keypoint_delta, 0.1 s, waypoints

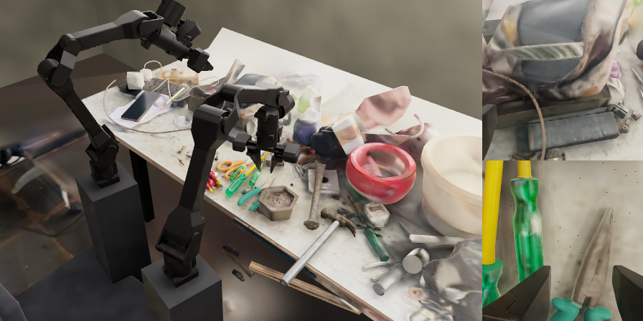R 72 817 1068, -1 100 1, 94 1 -34, 32. L -118 590 1292, 61 65 45, 59 0 -80, 86. Camera 872, 0 59 80, 100 0 0

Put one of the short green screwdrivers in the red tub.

R472504512506500499497499500 L500500500
